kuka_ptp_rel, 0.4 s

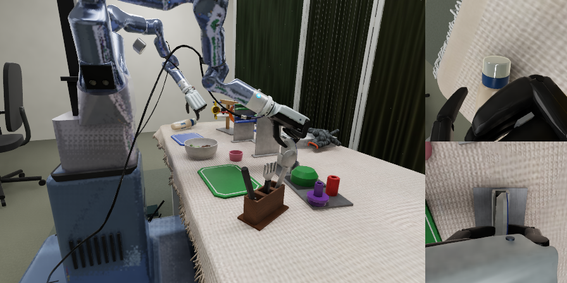R joints 72 -93 19 -79 16 69 -66, 508 -206 72, -1 0 -100, 99 -11 -1, 3, tips -11 83 127, -9 112 133, -16 85 83, -34 84 78, -53 89 76. L joints -47 -63 22 -56 127 55 -11, 349 463 72, -21 39 -90, 50 -75 -44, 68, tips 20 52 129, 23 138 137, 23 85 77, 39 86 69, 57 92 62. Camera 102 -782 286, 27 92 -28, 96 -28 0

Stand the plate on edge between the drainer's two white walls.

R: PTP_REL {A1 -0.06, A2 -0.83, A3 -0.13, A4 1.12, A5 -0.33, A6 -0.40, A7 0.09}
R: GRIP(0.0)
L: GRIP(65.2)
